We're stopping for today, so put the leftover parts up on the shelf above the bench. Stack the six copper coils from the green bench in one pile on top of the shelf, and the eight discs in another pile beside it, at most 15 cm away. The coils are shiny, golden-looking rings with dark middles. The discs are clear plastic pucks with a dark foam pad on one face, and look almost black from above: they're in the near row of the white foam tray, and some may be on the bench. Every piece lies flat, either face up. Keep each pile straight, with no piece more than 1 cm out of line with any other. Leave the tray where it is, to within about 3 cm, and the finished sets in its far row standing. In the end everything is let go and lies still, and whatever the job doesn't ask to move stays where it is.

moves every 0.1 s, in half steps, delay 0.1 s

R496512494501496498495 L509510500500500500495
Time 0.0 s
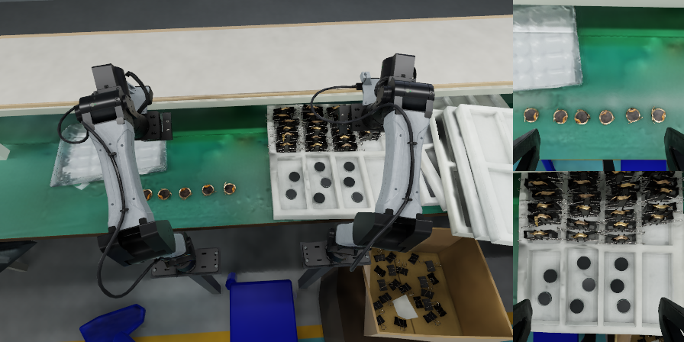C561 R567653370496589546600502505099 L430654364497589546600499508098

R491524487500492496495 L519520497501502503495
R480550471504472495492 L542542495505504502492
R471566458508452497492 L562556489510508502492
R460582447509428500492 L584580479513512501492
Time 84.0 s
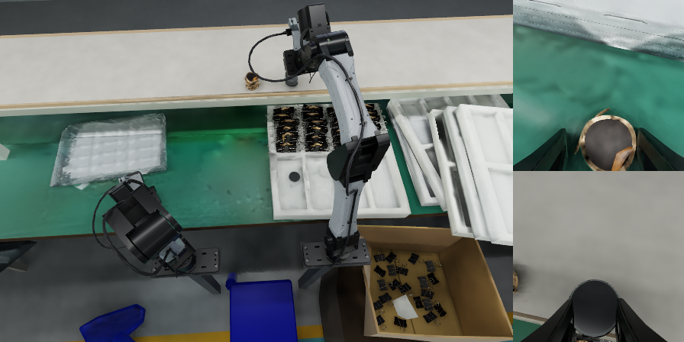C561 R527649422482575564596500527034 L401728353470571563590500543054

R499496497 L507508499495498496492
R499496497 L507508499497498497492
R499496497 L509508500497500497492
R499496497 L507508499497500497492
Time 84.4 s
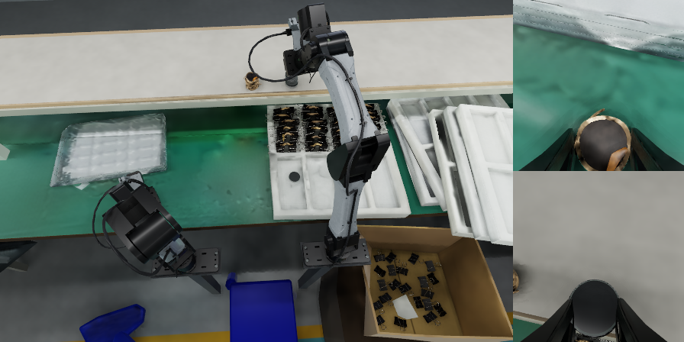C561 R527649422482575564596500527034 L401728353469571563590500543043

R499496497 L505506498497500497492
L506506496497500497492
L505506498497500497495
L504504500499500497495
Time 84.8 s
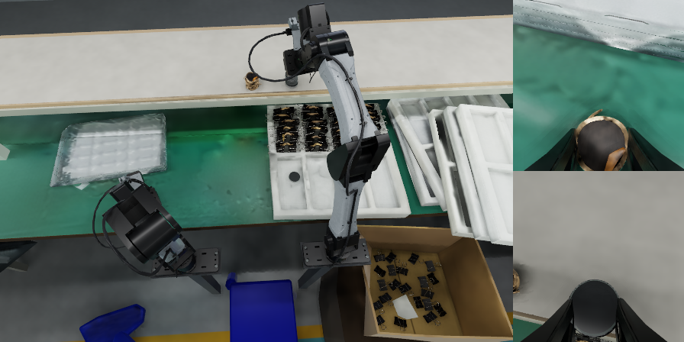C561 R527649422482575564596500528034 L401728353469571563590500544040

L504504500499500497506
L505504498
R501498498500500500514 L505506498
R501498498500500500513 L505504498
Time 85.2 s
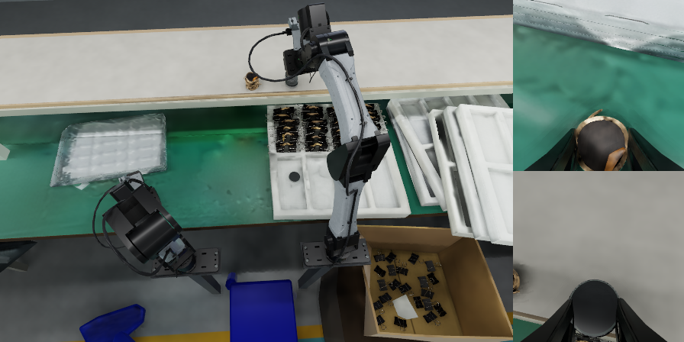C561 R527649422482575564596500528036 L401728353469571563590500544040

R500498500500500500507 L505506498
L505504498
L505506498
L505504498
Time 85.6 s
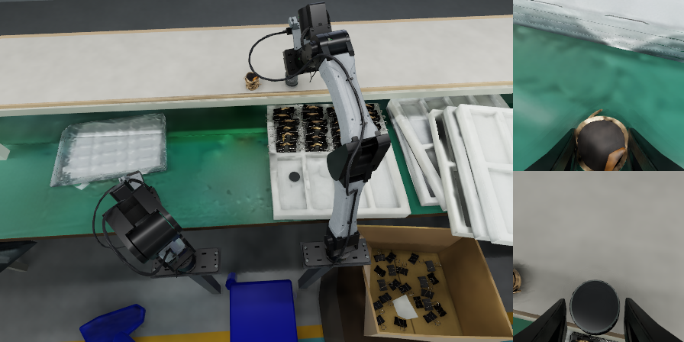C561 R527648422482574564596500528046 L401728353469571563590500544040

R500504500 L505506498
L505504498
R503498488 L505490498
R507492475 L505476498
R515480437 L502434501
R525468401 L494392508503504503500
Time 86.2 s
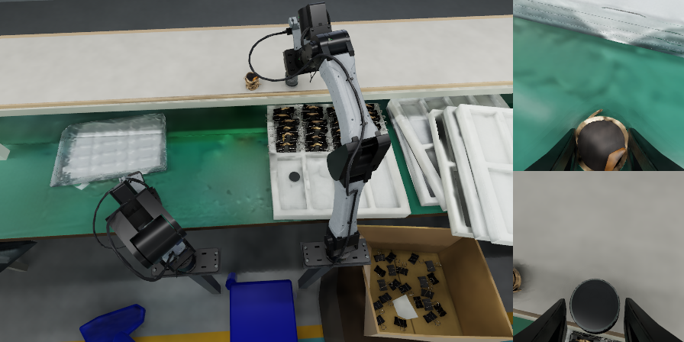C561 R527648421482575564596500528046 L404728351472575560590498544041

R522498369504508500500 L503344532510512511500
R515540355506516501500 L508304561520520518500
R508600365502526501500 L543308579522528519500
R507636382498532499500 L573330586519528515500
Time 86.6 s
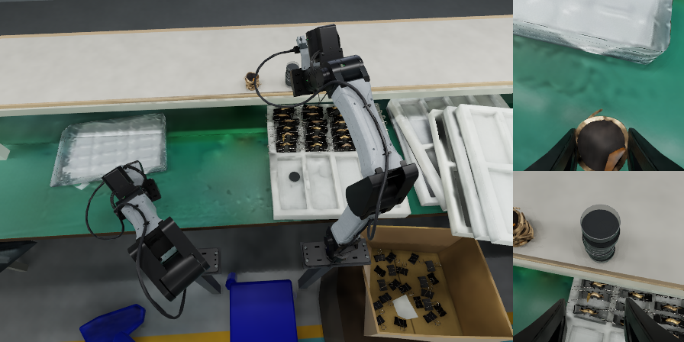C561 R530649400482573566597500525046 L410710353480579559593496537041

R512660400495540498500 L595352587515528511500
R517664404497544497500 L597360586514526508500
R521658411501548498500 L597364586516524509500
R525652410503550499500 L599370587515524507500
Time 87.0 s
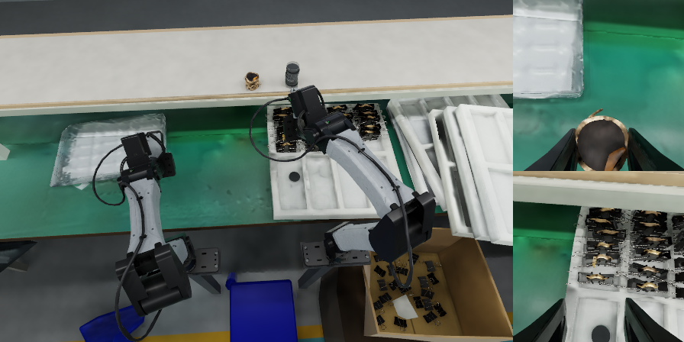C561 R528674382491574566599500513046 L430690366494577564599497513041

R528652418505548498500 L602372586513526506500
R527650426507546499500 L604370586514526504500
R529634445507540499500 L607370588514528502500
R529618460507534499500 L610372587514528502500
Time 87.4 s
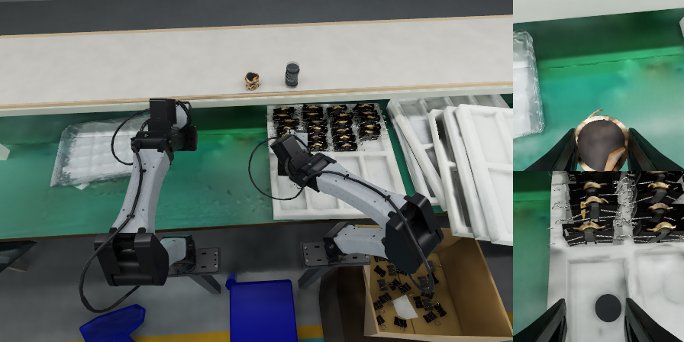C561 R528699368503575566600499497046 L450674379506577564600498492041

R528588477508524497500 L615378591515528500500
R525566483504516495500 L618384593513528499500
R522536490504512495500 L620400598513526499500
R518524490503508493500 L620414603513522499500
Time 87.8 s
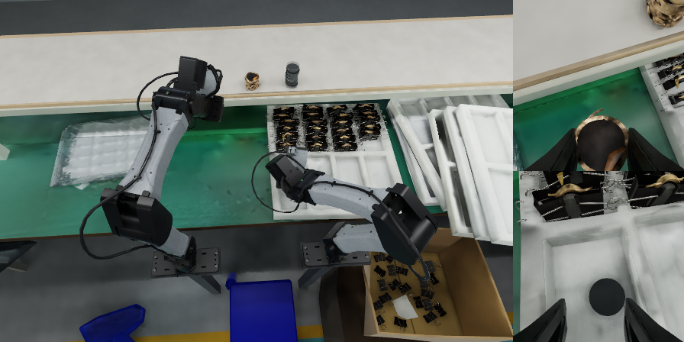C561 R530712366508573567599501487046 L472659394519577561596498473041

R516518490503506493500 L603432593513516499500
R516516490503504493500 L586442583514510498500
R517514492502504495500 L554450560512504497500
R515516491501504494500 L535452544512500497500
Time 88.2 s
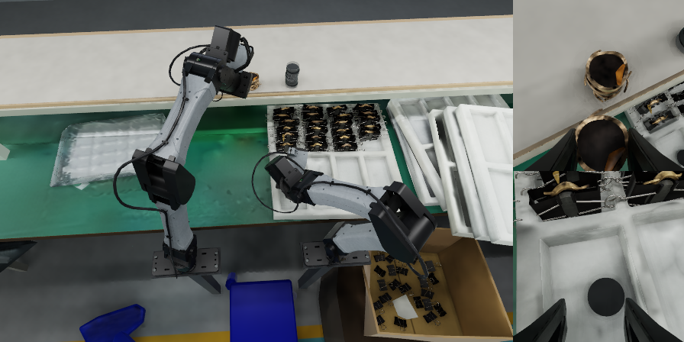C561 R530713365510573568599501485046 L490654408525577559593498462041

R512510492 L513458525512498499500
R508506497 L502462516513496499500
R505504498 L495466511512496499500
L496468509512498499500
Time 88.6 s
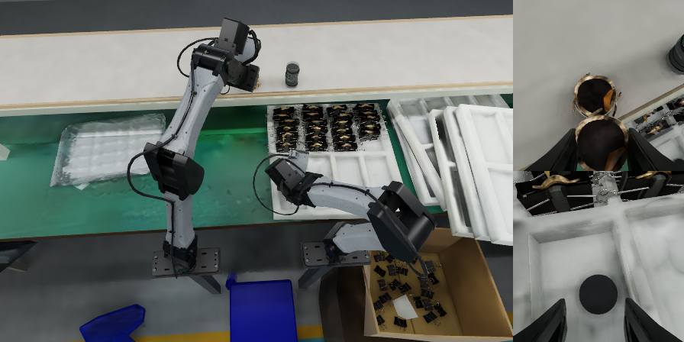C561 R532714365512572568599499484046 L494652411526576559592498462041

L496468509512498499500
L496468509512498499500
L497472507510498498500
L498480505507500499500
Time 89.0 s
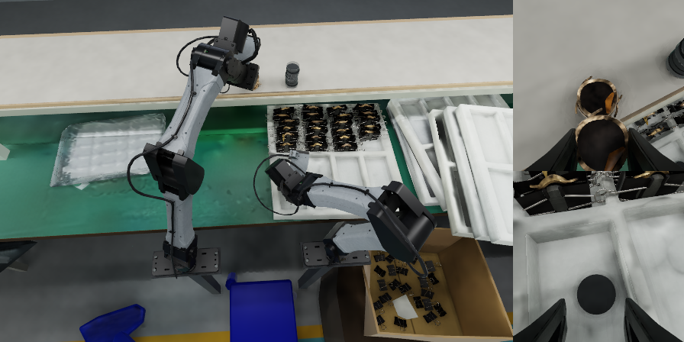C561 R532714365513572568599498483046 L494651412525575561593499463041

L498488504
L498492504
L497496501
hold
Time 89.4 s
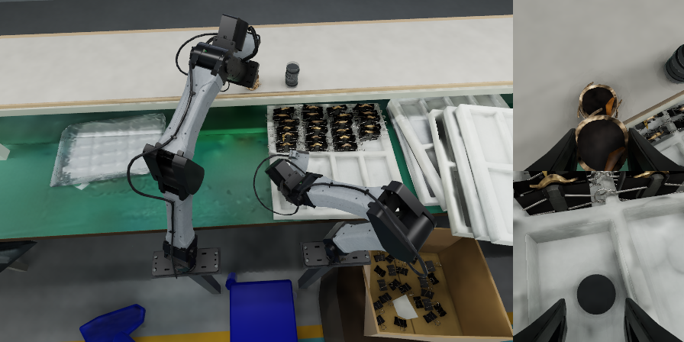C561 R532714365513572568599498483046 L494649412526574563593499463041

hold
hold
R503504508 L499506506
R506508516 L503510512
R508510517 L508526526
